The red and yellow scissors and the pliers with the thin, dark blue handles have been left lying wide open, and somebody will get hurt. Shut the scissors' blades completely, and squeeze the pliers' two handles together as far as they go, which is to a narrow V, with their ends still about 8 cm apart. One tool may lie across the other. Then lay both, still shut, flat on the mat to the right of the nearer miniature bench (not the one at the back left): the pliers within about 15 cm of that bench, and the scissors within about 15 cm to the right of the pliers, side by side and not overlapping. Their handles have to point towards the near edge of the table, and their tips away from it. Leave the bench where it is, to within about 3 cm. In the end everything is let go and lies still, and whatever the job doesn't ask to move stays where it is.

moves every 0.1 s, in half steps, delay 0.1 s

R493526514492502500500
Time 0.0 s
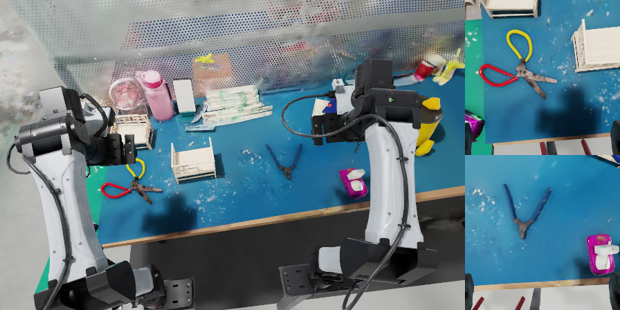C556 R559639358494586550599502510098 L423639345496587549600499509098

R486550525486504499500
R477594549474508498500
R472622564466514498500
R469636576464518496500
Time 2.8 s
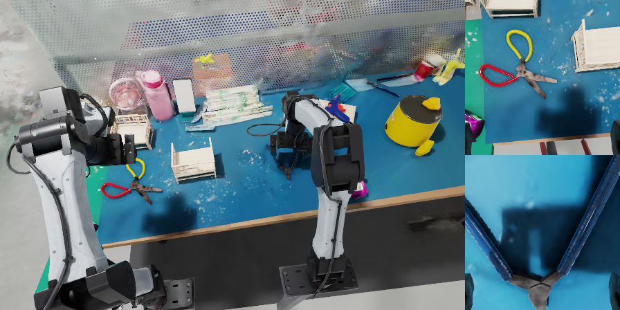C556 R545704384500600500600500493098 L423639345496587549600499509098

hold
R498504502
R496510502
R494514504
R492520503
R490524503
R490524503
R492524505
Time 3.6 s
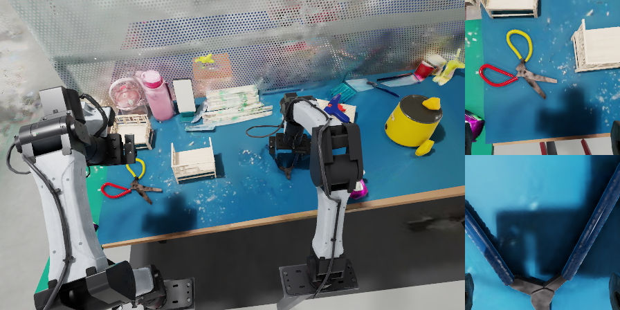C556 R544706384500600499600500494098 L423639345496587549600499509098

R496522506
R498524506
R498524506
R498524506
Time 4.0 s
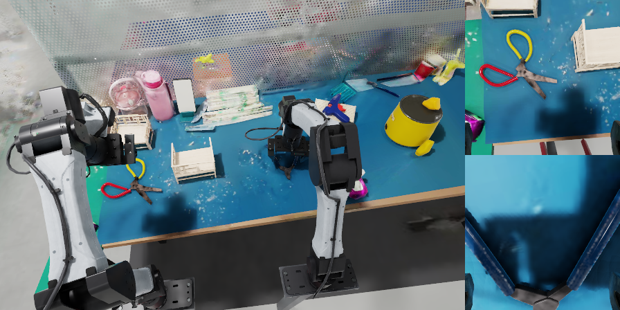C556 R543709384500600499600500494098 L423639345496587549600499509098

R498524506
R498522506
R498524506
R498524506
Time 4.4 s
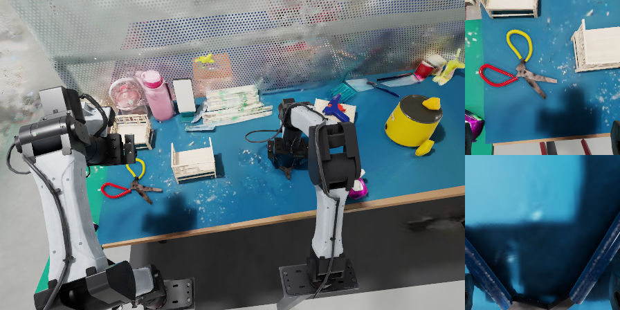C556 R543712384500600499600500494098 L423639345496587549600499509098

R498524506
R500500500500500500500
R500500500
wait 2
R500498504
R500496504
R500496504
R500496504
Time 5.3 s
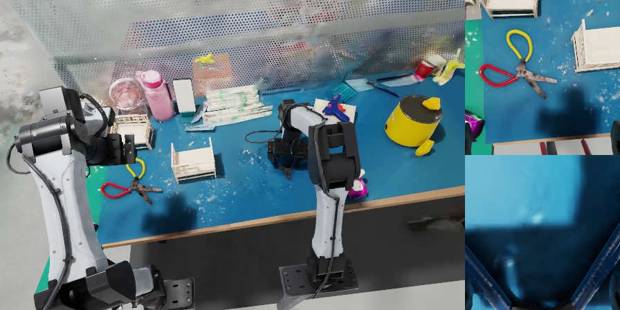C556 R543713384500600499600500494098 L423639345496587549600499509098

R500496504502500500460
R500496504502500500460
R502496502502500498460
R508498500502500498460
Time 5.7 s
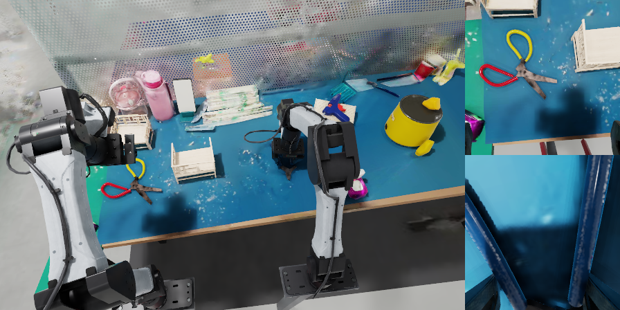C556 R542712384499600499600501494060 L423639345496587549600499509098

R508498500502500498460
R506498500502500498460
R506498500502500498460
R506486500
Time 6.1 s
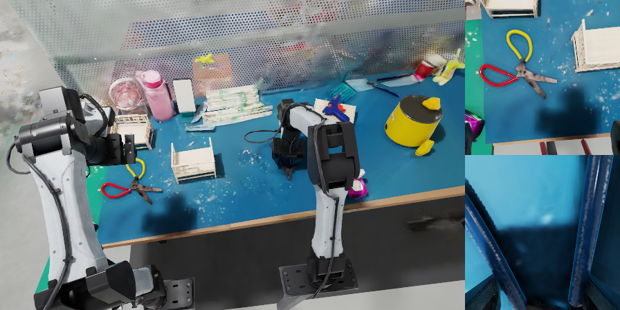C556 R542712384499600499600501494060 L423639345496587549600499509098

R506474500
R506456500
R506440500
R502442502
R500450508
R498458506506500502490
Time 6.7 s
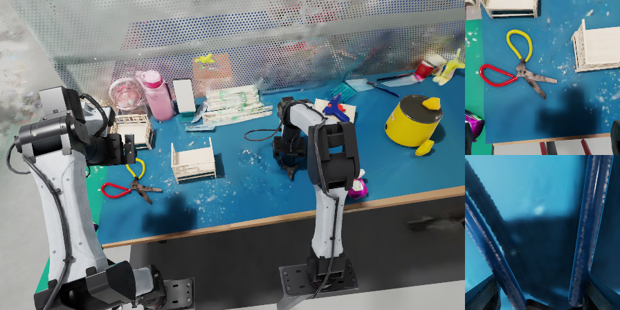C556 R543710384501600497600499494060 L423639345496587549600499509098

R496460506506500502490
R495462510508500504490
R495462512510500505490
R495466512508500504490
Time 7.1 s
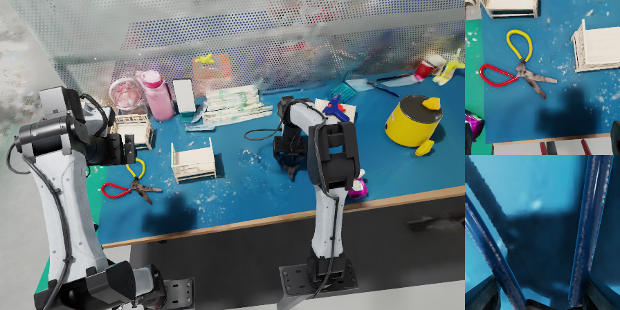C556 R543709383502600496600498494060 L423639345496587549600499509098

R496474508506500504490
R496486506
hold
R498506496
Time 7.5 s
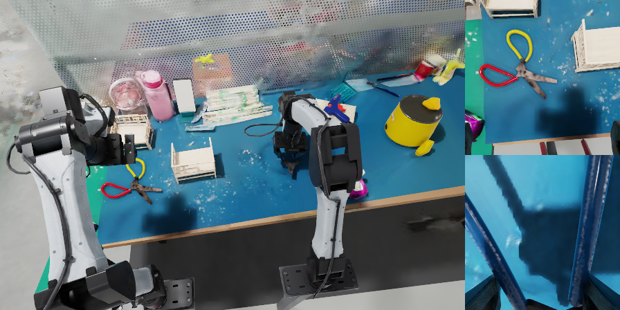C556 R543704385501600500600499494060 L423639345496587549600499509098

R500506498
R500506500
R500506500
R500506500
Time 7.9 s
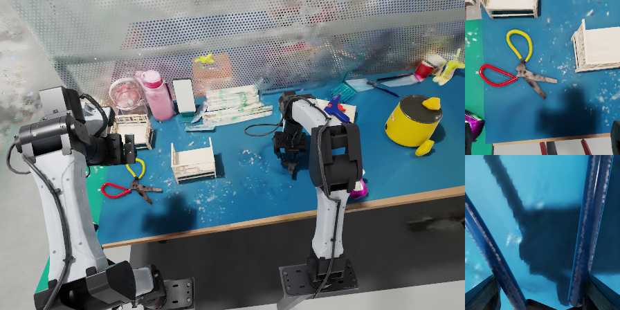C556 R543704385500600500600500494060 L423639345496587549600499509098

R500506500
R500506500
R500506500
R500506500
R500504500
R500504500
R500506500
R500504500
R500504500
R500504500
R490504497500514500490
R480504495500528498490
R463504490500552498490
R449504485500570498490
R441504482498582500490
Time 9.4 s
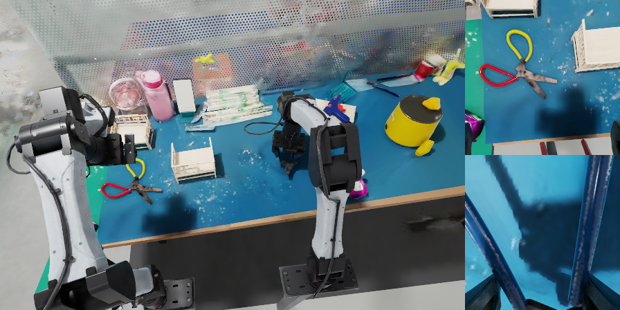C556 R539704384500600500597500477060 L423639345496587549600499509098

R441502482500588498490
R445500485500594498490
R445500483500596498490
R443502482500596498490
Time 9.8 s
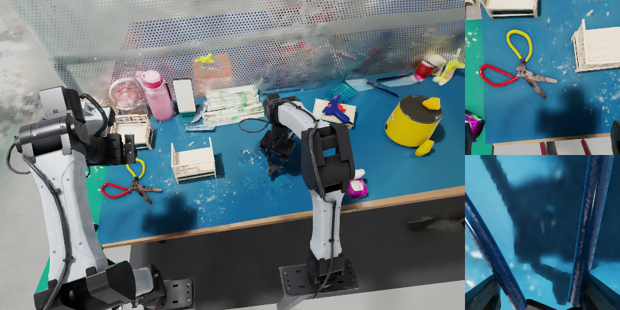C556 R531705382501600500584500445060 L423639345496587549600499509098

R443504482500598498490
R453516485500586498490
R461528490500576498490
R478538493498554498490
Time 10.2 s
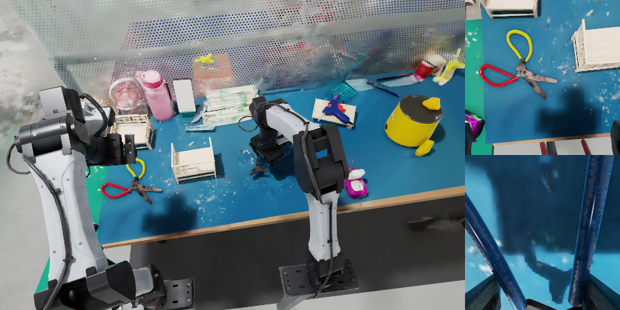C556 R523705380501600501555500416060 L423639345496587549600499509098

R489544491496536498490
R495540492496520498490
R497532492498512498490
R496524494498506498490
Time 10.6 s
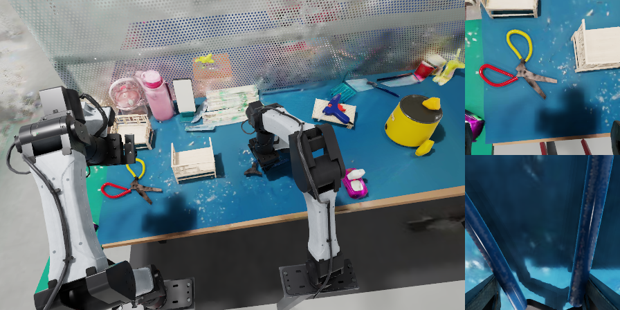C556 R521709380501600501539500408060 L423639345496587549600499509098

R496520494
R497516492
R499516490496504496490
R499514488496504496515
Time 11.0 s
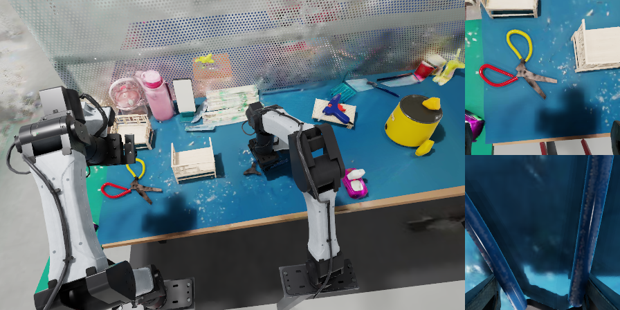C556 R520710381500600502538502408060 L423639345496587549600499509098

R499514488496502496515
R499514488496502496513
R501514488496502496500
R502512492
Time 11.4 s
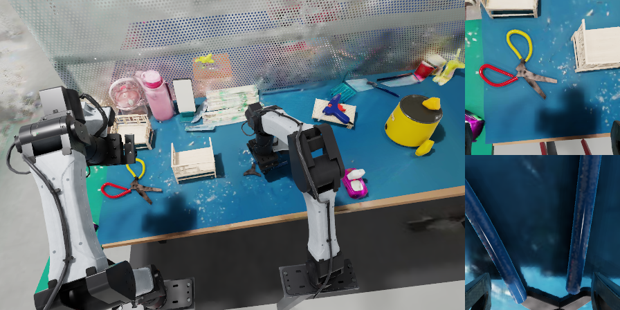C556 R520711380500600501538501407073 L423639345496587549600499509098

R504508496
R504484498
R504460500
R502452500500456498500
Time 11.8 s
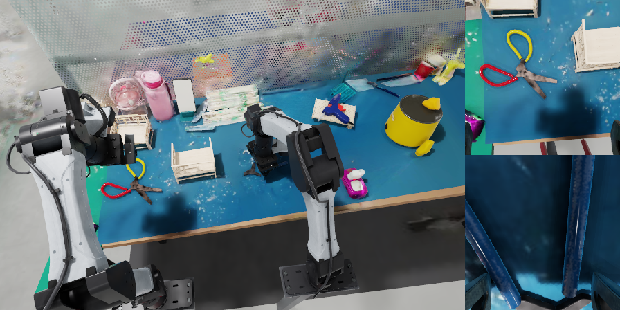C556 R520712379501600500537499407073 L423639345496587549600499509098

R500446504502412500500
R500454502502370500500
R502460500502346500500
R500464502502330502500
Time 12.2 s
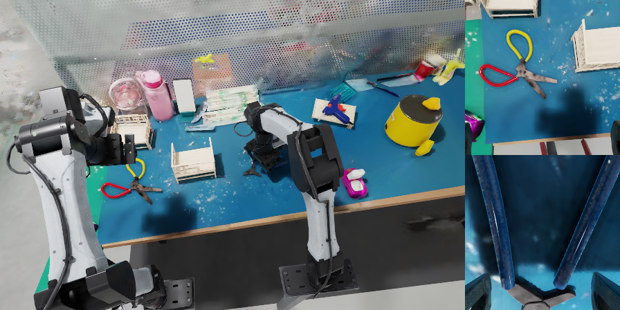C556 R521709379502600498574497433073 L423639345496587549600499509098

R498464506504322502500
R497464510504320504500
R497464510506318504500
R495466510504316506500
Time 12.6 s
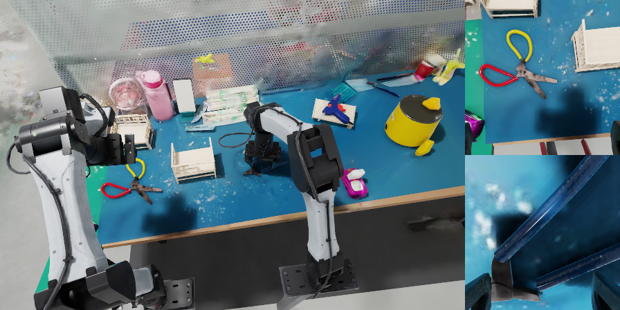C556 R521708378502600497600498510073 L423639345496587549600499509098

R495466510504316506500
R495466510504316506505
R493468512503316508505
R493468510503316508500
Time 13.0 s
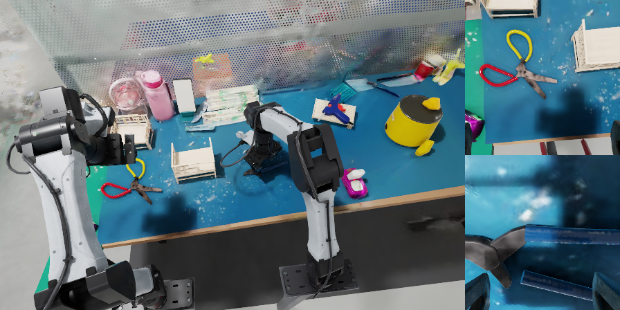C556 R521708378503600496558501582077 L423639345496587549600499509098

R491468509503316508500
R491468509503336508500
R491468509503354508500
R491468509505400508500
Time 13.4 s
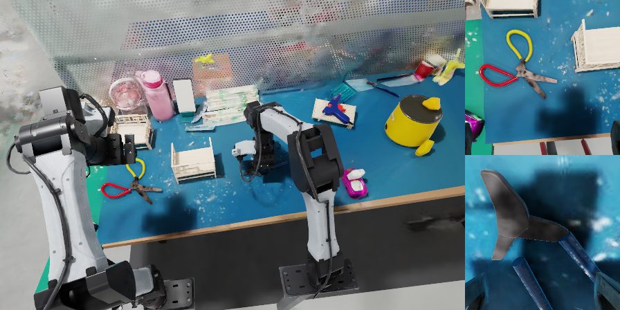C556 R521708379503600496483505598077 L423639345496587549600499509098

R491468509506438506500
R491470509506466506500
R491470509506480506500
R492470507506488506500
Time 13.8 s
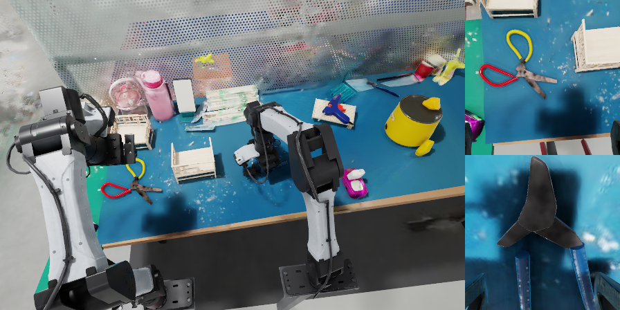C556 R521708379503600495461506592077 L423639345496587549600499509098

R491468509506492506500
R492472505506494506500
R494474502504498506500
R496482496
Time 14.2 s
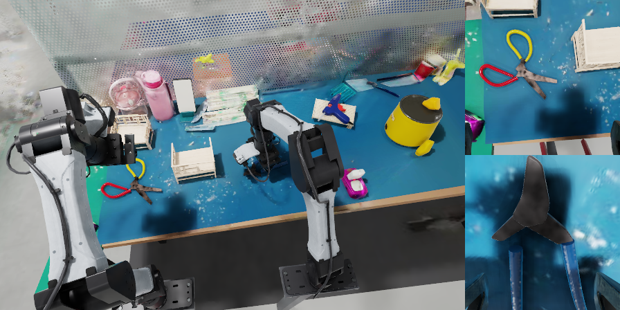C556 R520706380502600498457503590077 L423639345496587549600499509098

R496492496
hold
hold
hold
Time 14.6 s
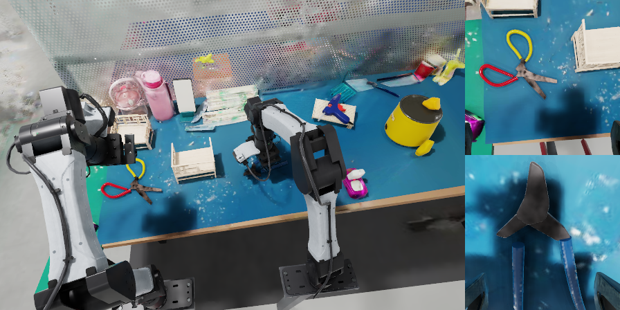C556 R520704380500600498456502590077 L423639345496587549600499509098

hold
hold
hold
R502504500
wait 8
R504508502500498498500
R506512504500496498500
R508516506500494498500
R510520507500492498500
R512526507498490498500
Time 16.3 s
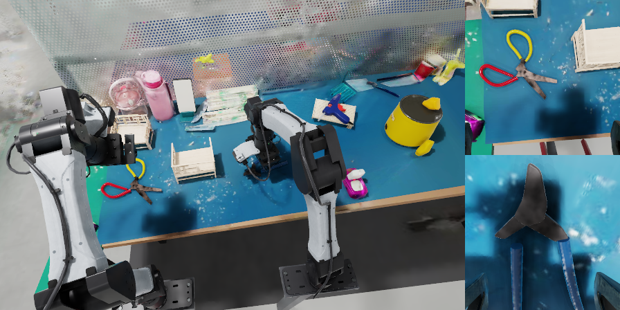C556 R519704380500600499456501590077 L423639345496587549600499509098

R514530505498492498500
R514536503496494498500
R514540499496494498500
R510540497496494498500
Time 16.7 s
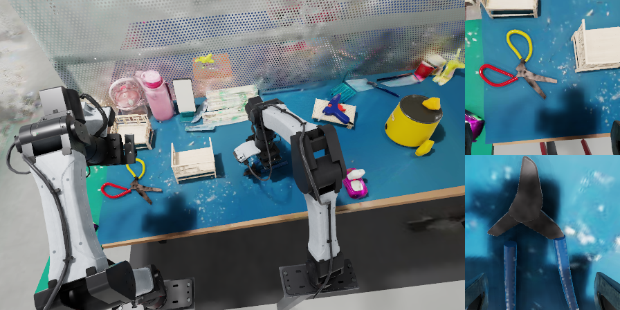C556 R520705381499600500454500589077 L423639345496587549600499509098

R510540497496496498500
R508538499496496498500
R508538499
R508540497496496498500
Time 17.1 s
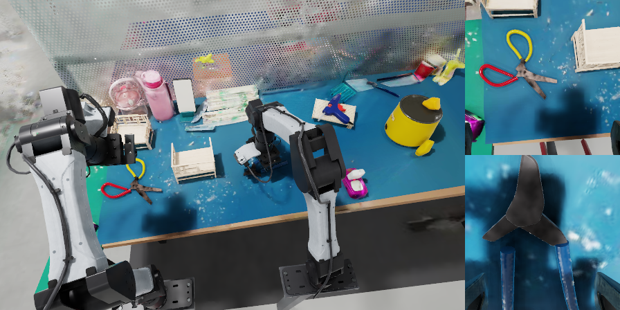C556 R520708381499600500453500588077 L423639345496587549600499509098

R510540497496496498500
R510538497496498498500
R508538497
R508540497496498498500
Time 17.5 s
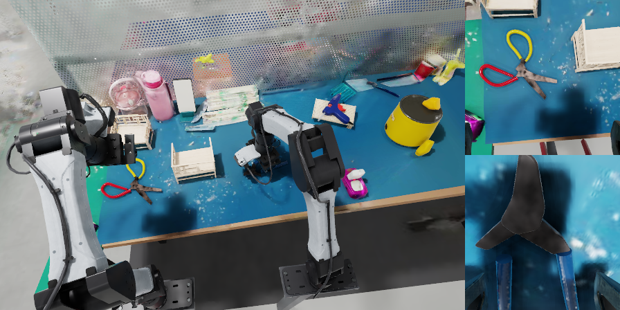C556 R520711381499600500453499588077 L423639345496587549600499509098

R508540497496498498500
R508540495494498498500
R510540495494498498500
R500500500500500500500
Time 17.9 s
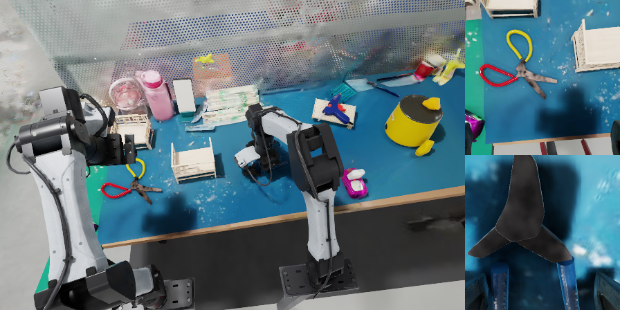C556 R520713381499600500453499588077 L423639345496587549600499509098

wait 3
R500498500
R500496500
hold
hold
R500496500500500500460
R500496500500500500460
R500496502500500500460
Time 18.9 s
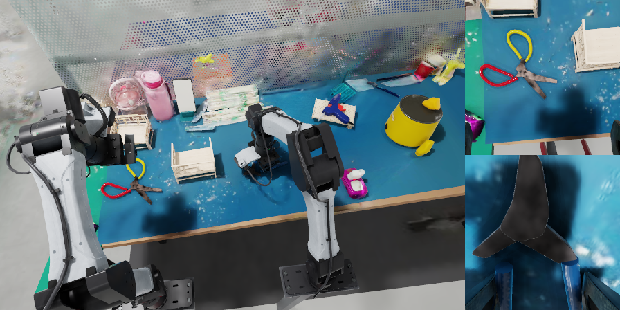C556 R520713381500600500453500588060 L423639345496587549600499509098

R500496504502500500460
R500496504502500500460
R500484504
R500472504
R500456504
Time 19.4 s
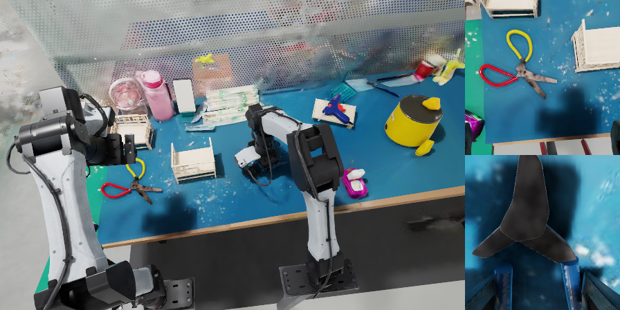C556 R520712381500600500453500588060 L423639345496587549600499509098

R500444500
R502452496
R502464494
R502474494
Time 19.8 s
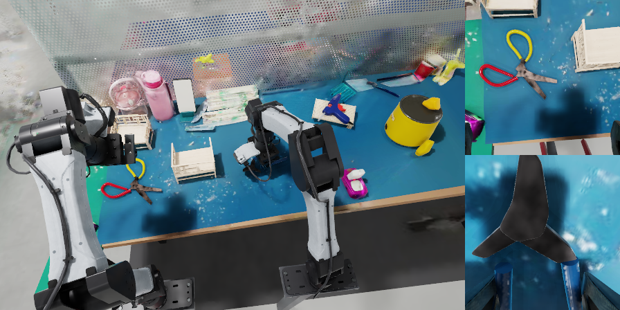C556 R520708382500600499453500588060 L423639345496587549600499509098

R502476496
R500476500
R500476502
R500478502
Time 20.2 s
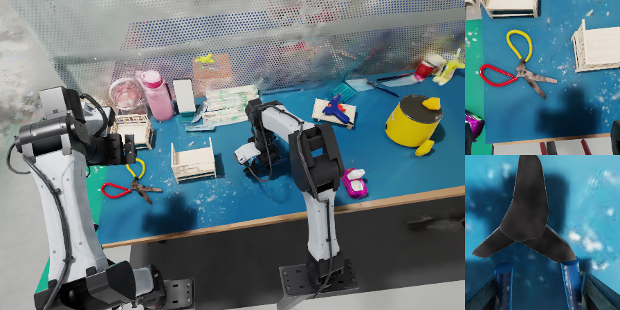C556 R520707381500600498453501588060 L423639345496587549600499509098

R500482502
R500492502
hold
hold
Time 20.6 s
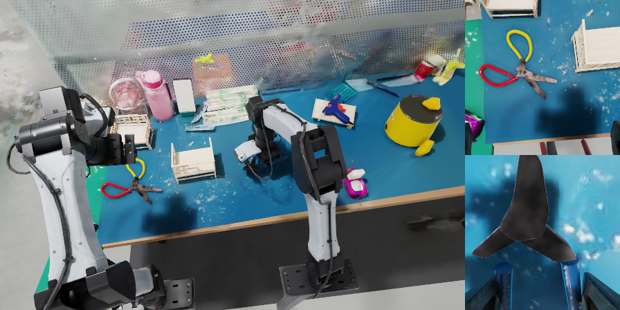C556 R520704382499600501453499588060 L423639345496587549600499509098

R500504500
R500504500
hold
R502504500
R502504500
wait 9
R496504498498516500490
R492504496498534500490
R486504493498562500490
R483504491498582500490
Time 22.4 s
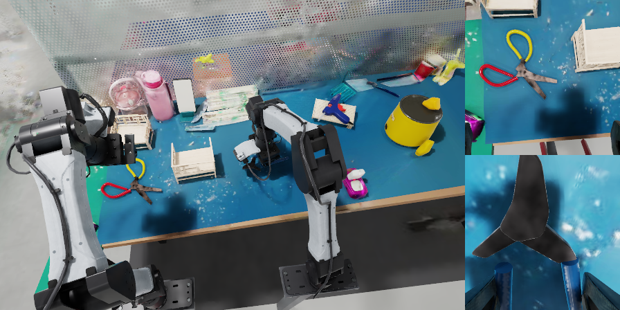C556 R520704382499600501462499592060 L423639345496587549600499509098

R477504487496596500490
R473504486496604500490
R473504484496610500490
R473504486496612500490
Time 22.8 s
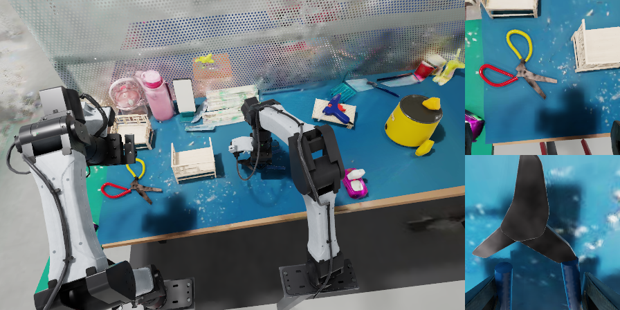C556 R517704380499600501505499600060 L423639345496587549600499509098

R471504486496612500490
R467504488496612500490
R461506488496614500490
R457510485496614500490
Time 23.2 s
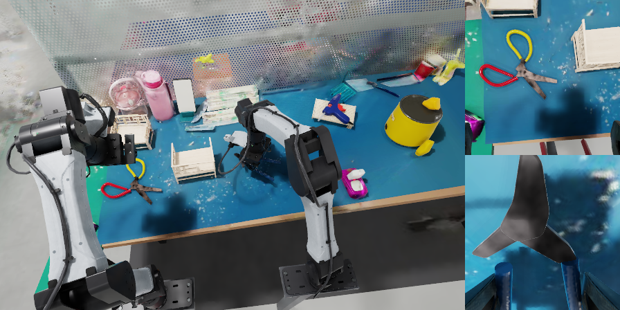C556 R513703378500600501555499584060 L423639345496587549600499509098

R447514483496614500490
R439516482496614500490
R441524484496600500490
R447534489496586500490
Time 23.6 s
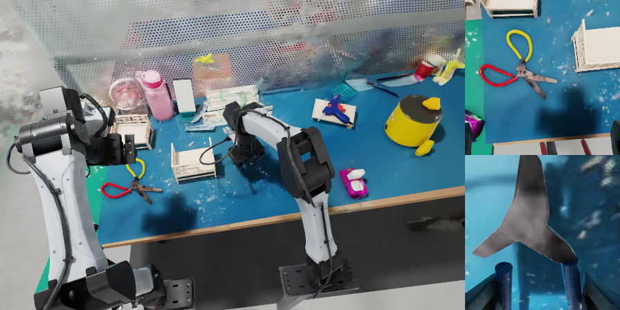C556 R505704376500600501589499545060 L423639345496587549600499509098

R466540492496560500490
R478544499498540502490
R486536505502522502490
R490534503500512502490
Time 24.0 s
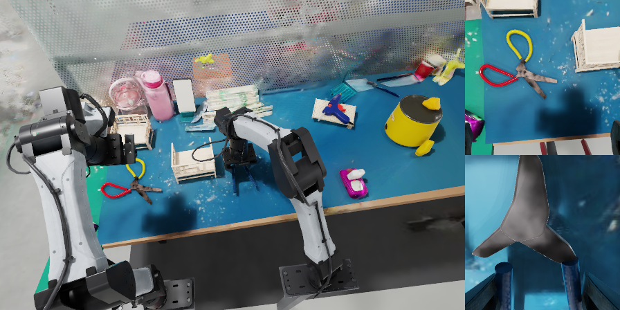C556 R500708374501600500598499518060 L423639345496587549600499509098

R492532498
R494532496
R494528494
R495526492
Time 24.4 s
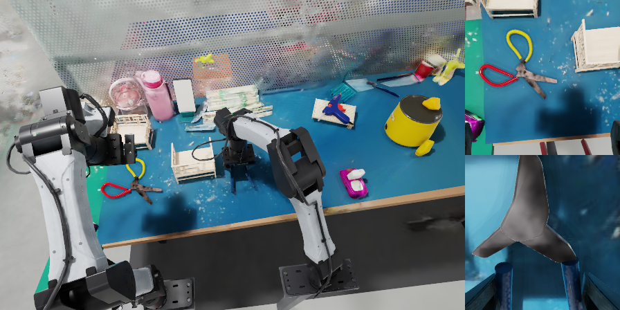C556 R500709375500600502599500514060 L423639345496587549600499509098

R497526492
R497524492
R497522492
R496512496
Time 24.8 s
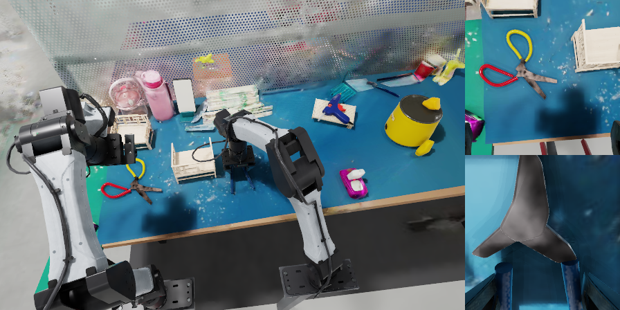C556 R500711375500600500599500514060 L423639345496587549600499509098

R498504500
hold
hold
hold
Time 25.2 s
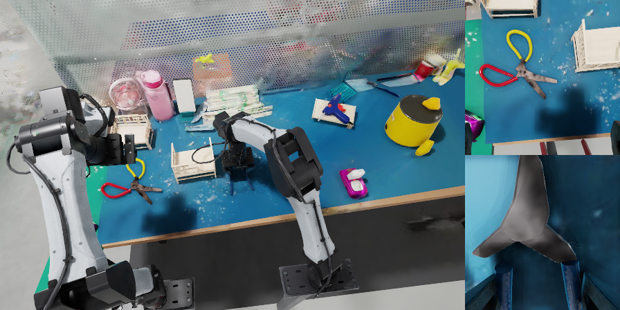C556 R499712374500600500599500514060 L423639345496587549600499509098

hold
R502498500500500500514 L489524511490488499500
R502498500500500500514 L477550523480476497500
R502470500500500500513 L455592541462454492500
R504440500 L442624555449438489500
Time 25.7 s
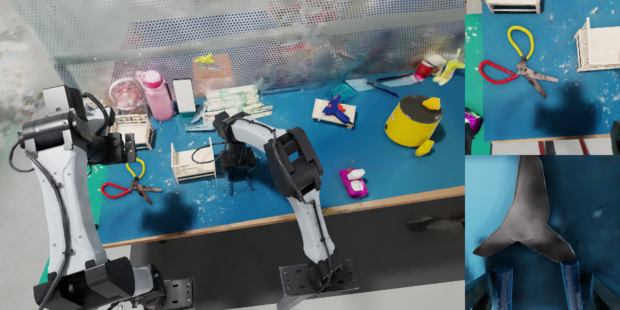C556 R499712374500600500599500514072 L422643347495590544599498515098

R508388502 L434640560443428482500
R510346505 L432636560445422481500
R524322496504500500500 L435624554455420479500
R545314483504500500500 L433620546459418475500
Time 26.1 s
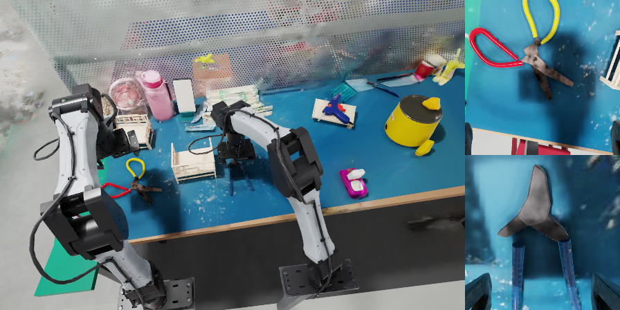C556 R498700377500600501599500514072 L413667359496599512589498545098

R596346466508500499505 L440624536464422472500
R637378458510500497505 L448630535468428466500
R663408452514500497507 L469622520470442468500
R663422462520498497505 L485608511474456472500
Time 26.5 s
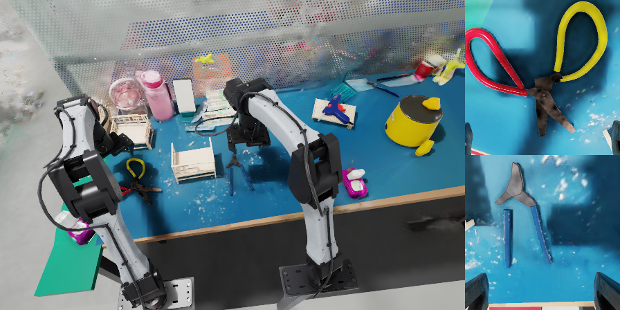C556 R514676372497600506599502510079 L401692369510599494564498576098

R654432470526494498507 L500572500479474481500
R648434477528492498505 L506546494483484487500
R647434481530490498506 L504520492489490491500
R645434483532490498500 L503506488490492493500
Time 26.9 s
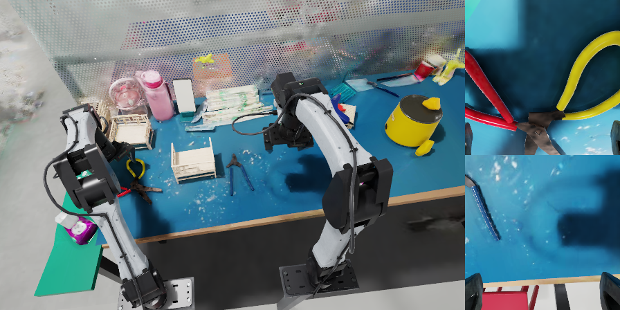C556 R536667367497599514600502507086 L400702370517598488557500582098

R644436479530488500506 L505502486490494493500
R638438479530486500505 L505504484490494493500
R636438478530484500507 L505506480488496493500
R630438476528484500505 L505506478488496493500
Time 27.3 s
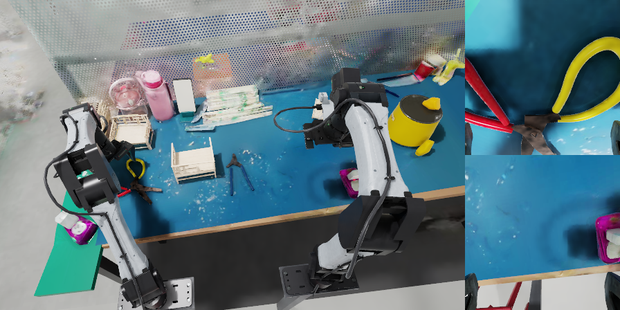C556 R566657362498596529600501503094 L400702371518598489557499582098

R603444480526482500500 L503506480490496495500
R579444487524480499500 L503502486492496498500
R534458496518478499500 L502500492
R506472502512480501500 L502500496
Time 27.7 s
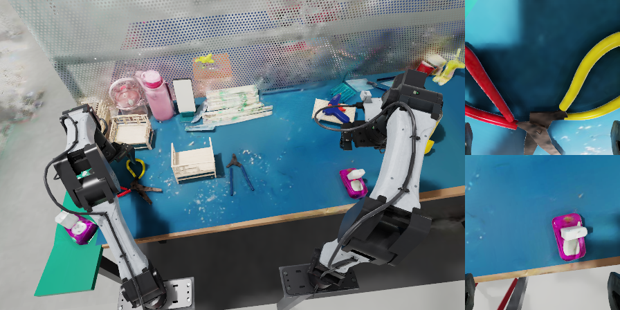C556 R583651359498592538600500504096 L401703369520597485555501584098

R492486503508484500500
R492490503506490500500
R496490504506494500500
R498490504506494500500
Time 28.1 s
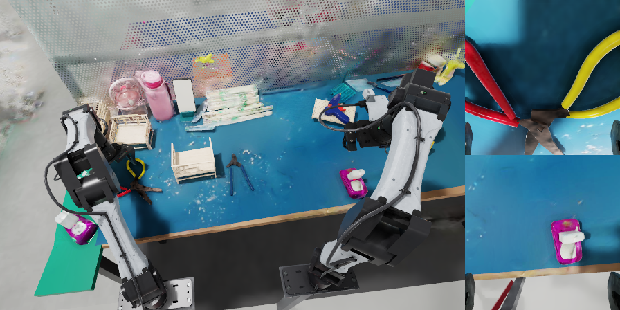C556 R582650359496592539600501509096 L401703368520597484555502584098

R498490504504496500500
R500492502
R502492502
R502496500
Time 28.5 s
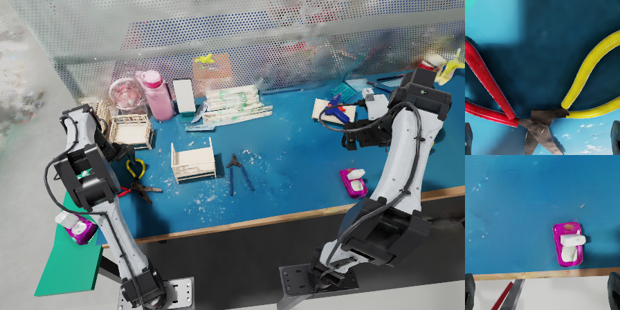C556 R581649359495591540599501511096 L401703369520597485555502584098

hold
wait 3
L500506500
L498512498
L498516496
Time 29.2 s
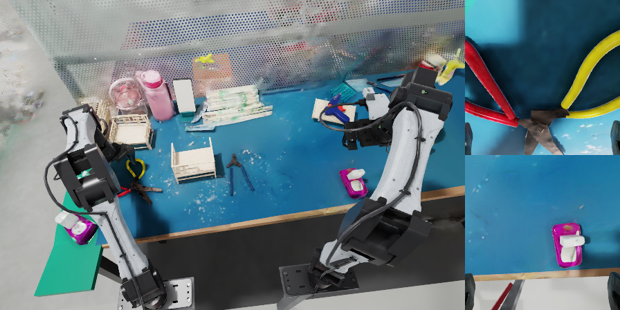C556 R582649359495591541599501511096 L401703369520597485555502584098

L499522492
L499524490
L497520492
L494518496
